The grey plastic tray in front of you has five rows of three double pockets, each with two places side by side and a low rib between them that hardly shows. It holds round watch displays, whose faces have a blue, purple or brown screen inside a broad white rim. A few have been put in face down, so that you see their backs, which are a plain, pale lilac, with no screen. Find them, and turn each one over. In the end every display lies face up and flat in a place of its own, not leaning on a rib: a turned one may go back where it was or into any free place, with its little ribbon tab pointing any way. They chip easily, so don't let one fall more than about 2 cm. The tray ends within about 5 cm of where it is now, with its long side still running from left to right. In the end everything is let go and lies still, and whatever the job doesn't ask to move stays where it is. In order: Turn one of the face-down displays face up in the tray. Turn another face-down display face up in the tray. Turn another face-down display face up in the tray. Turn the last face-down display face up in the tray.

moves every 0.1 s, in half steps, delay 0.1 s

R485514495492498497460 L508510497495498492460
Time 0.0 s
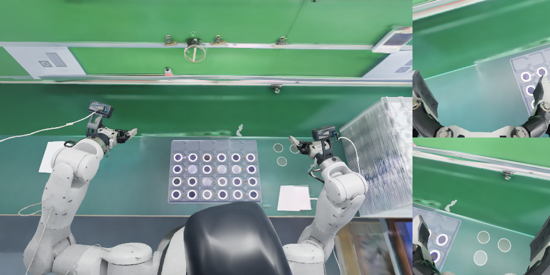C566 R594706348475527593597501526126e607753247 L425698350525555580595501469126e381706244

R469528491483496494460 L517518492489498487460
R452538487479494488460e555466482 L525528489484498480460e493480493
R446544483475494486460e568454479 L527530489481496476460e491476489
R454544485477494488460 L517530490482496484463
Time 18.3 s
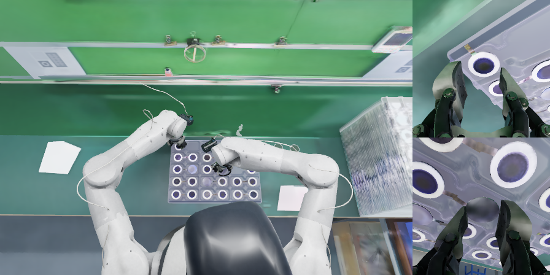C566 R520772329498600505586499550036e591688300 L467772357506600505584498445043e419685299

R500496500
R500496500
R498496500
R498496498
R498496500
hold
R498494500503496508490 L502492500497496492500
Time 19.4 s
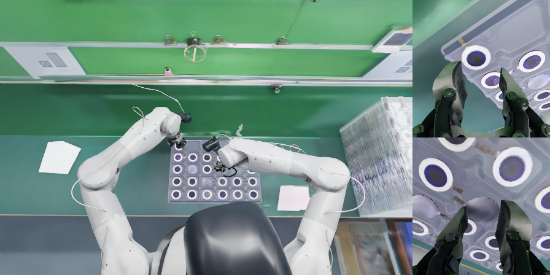C566 R519768330481597512582509557036e602689295 L470767355523597499585480451043e414686296

R494476499513484533490 L516472482486488465500
R494476501513486533490 L518478480486488465500
R494478503515486533490 L516480480487488467500e472506481
R492478501515486533490 L520482476487488467500e472506481
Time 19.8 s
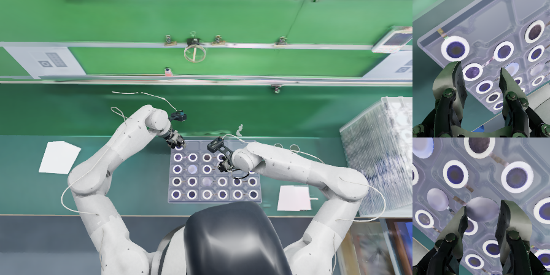C566 R517763331457588519571520567036e614693288 L474761350547588493580454462043e408688292

R492478499515486533490 L518482476489488469500
R492478501515486533490 L519484474487488467500
R492480501513486533490e536536460 L521484474486488465500
R490482503513486533490e528536463 L524488475487488467500
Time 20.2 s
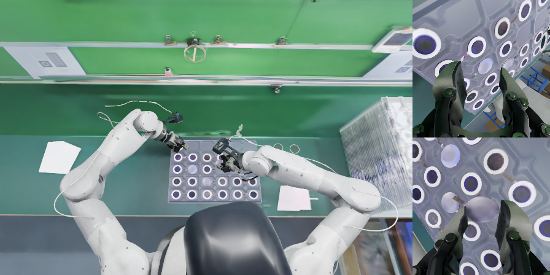C566 R514757331433571522555528578035e623699279 L480755345569571490568431476043e402691287

R488482503513486533490 L524488475487488467500
R488482505515486533490 L525486473487490467500
R491484507515486533490 L523488474487488467500
R489486507513486533490 L525490473487488467500
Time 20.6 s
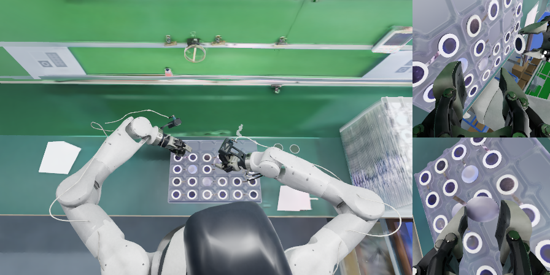C566 R511752331415549519538530587035e626704274 L485751340585552491551414489043e398696283

R489488507513488531490 L523492474486488465500
R487488507513488531490 L525492473486488465500
R484490506513486533490 L526492475487488467500
R482492506513486533490 L530492475487490467500
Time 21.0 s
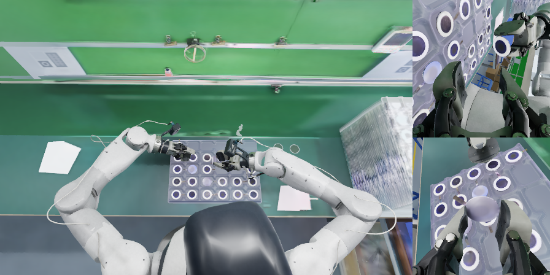C566 R508748332405529515523528593035e626708274 L490748336595531494531405499043e396701279

R482496506511488529490 L528494477487490469500
R488500505508492517490e486532505 L516500484490494481500
R490502503506494516490e486532505 L515500488492494485500
R488496501508494517490 L517496492494492482500
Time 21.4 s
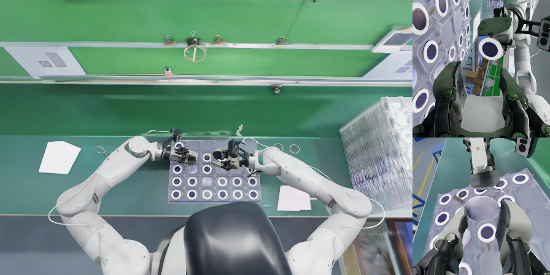C566 R506747333401512510512524596035e623714276 L494746334599515498515401507043e395706276

R488502501506494516490 L517500488492494483500
R490500501505494514490 L515500488495496486500
R494502503503496508490 L509500493497498492500
R494502503503496508490 L510500495497498492500e503520494
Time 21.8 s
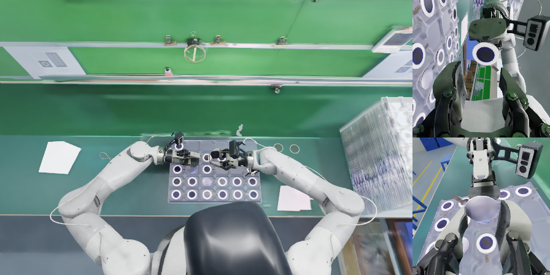C566 R504746333400503506506521597035e620718277 L496746332600506501505401511043e395709275

R492500501505496510490 L512500499497496490500e505524493
R490504499505496510490 L514502497495496488500
R492502499503496510490 L512500499495496488500
R496502500 L506502499497498494500
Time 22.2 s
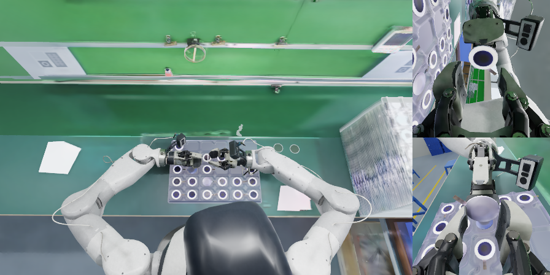C566 R502746333400495503502518598035e618720278 L499745331600498503497401514043e396712274

L502504500
hold
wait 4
L508502503
L514502503
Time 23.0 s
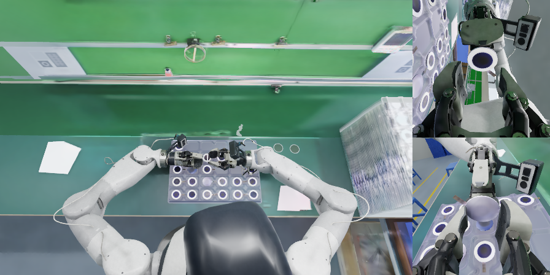C566 R502746333400495503502518598035e617721279 L500745332600497504497401514043e397713274

L516500500
L514500501
L510500501
L512500499
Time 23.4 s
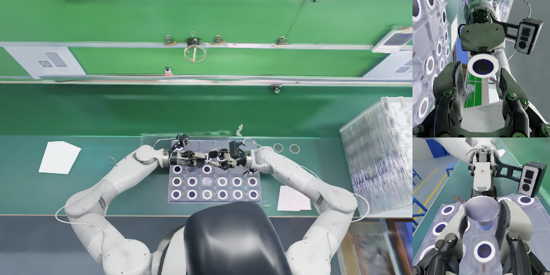C566 R502746333400495503502518598035e617721279 L502745332600497504497401514043e398714275

L512500501
L512500499
L508500497500500500485
L504502498500500500485
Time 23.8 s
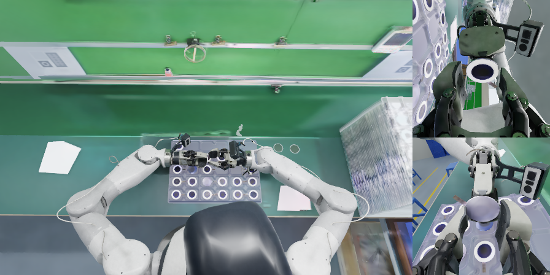C566 R502746333400495503502518598035e617721279 L504745332600497504497401514038e398714276

L502500498500502500491
L502500496500502500492
L502500496500500500492
L502500498500500500492
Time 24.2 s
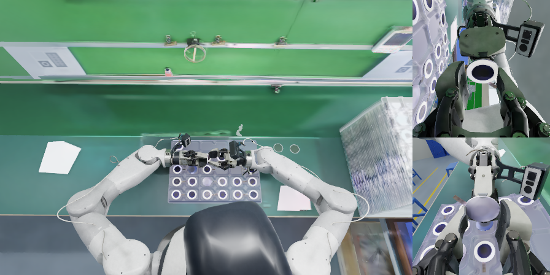C566 R502746333400495503502518598035e617721279 L504746332600497504497401514037e399714276

hold
hold
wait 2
R500500500500500500514
R500500500500500500511
